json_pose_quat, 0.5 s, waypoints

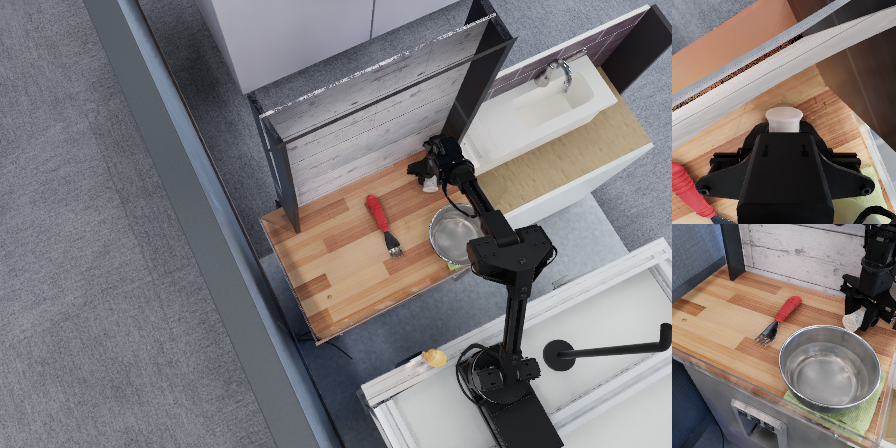R 376 -85 22, 1 -1 -100, -48 -88 1, 25. Camera 120 247 1066, 23 -11 -97, -44 -90 0
{"arm": {"position": [0.376, -0.085, 0.022], "rotation": [0.006, 0.969, -0.245, 0.006], "gripper": 0.025}}

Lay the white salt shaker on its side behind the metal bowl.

{"arm": {"position": [0.375, -0.086, 0.017], "rotation": [0.001, 0.968, -0.250, 0.006], "gripper": 0.000}}
